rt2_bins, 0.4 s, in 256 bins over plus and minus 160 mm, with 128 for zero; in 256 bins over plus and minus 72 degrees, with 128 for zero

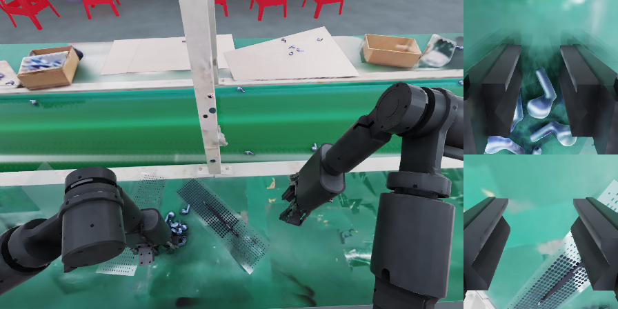R 527 -169 93, 5 19 -98, -98 21 -1, 39. L 445 138 15, 0 -1 -100, -14 99 -1, 23. Base. Camera 308 -44 613, 58 2 -81, 2 -100 -1

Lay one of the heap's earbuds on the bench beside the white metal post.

0 128 128 128 128 128 128 123 128 128 128 128 128 128 182 128 128 127
